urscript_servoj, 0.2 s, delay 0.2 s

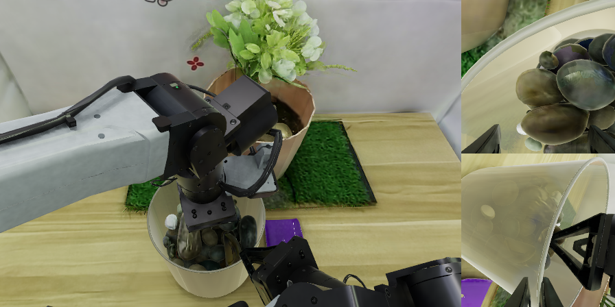R joints 90 81 53 -22 38 -55, 100 50 149, 61 52 -60, 45 39 80, 10. L joints -50 82 66 -61 -9 29, 206 107 122, 25 -5 -97, -95 -21 -24, 61. Camera -38 96 557, 61 -5 -79, -5 -100 3
servoj([1.5749, 1.4091, 0.9326, -0.3777, 0.6590, -0.9609]) # right
rq_move(229) # right
servoj([-0.8711, 1.4387, 1.1518, -1.0721, -0.1635, 0.5120]) # left
rq_move(98) # left

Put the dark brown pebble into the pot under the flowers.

rq_move(240) # right
servoj([-0.8634, 1.4480, 1.0770, -1.0095, -0.1523, 0.5361]) # left
rq_move(99) # left
